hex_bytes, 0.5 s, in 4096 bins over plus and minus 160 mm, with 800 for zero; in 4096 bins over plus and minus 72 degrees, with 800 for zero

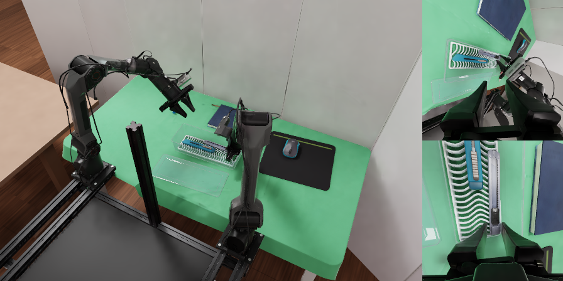R 93 1026 932, -8 95 30, 43 -24 87, 28. L -89 873 1000, 63 73 -26, 77 -64 8, 35. Camera 1054, 0 72 69, 100 0 0

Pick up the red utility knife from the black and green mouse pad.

80F88E3D882B7D68F0848800800800800800800A57
